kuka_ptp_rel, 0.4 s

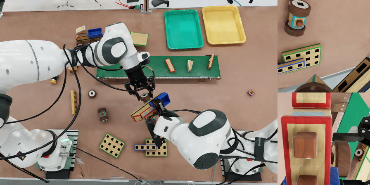R joints 57 -19 24 -150 -60 147 11, 156 -44 282, 61 35 -71, 61 35 71, 53. L joints -36 10 -15 -118 -46 111 -25, 206 4 259, -61 -34 -71, 9 -92 37, 64. Camera -22 4 1024, 31 4 -95, 1 -100 -4

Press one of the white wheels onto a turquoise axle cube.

R: PTP_REL {A1 0.01, A2 -0.05, A3 -0.03, A4 -0.05, A5 0.01, A6 0.02, A7 -0.02}
R: GRIP(12.2)
L: PTP_REL {A1 0.16, A2 -0.04, A3 -0.15, A4 -0.05, A5 0.01, A6 0.00, A7 0.00}
L: GRIP(64.0)
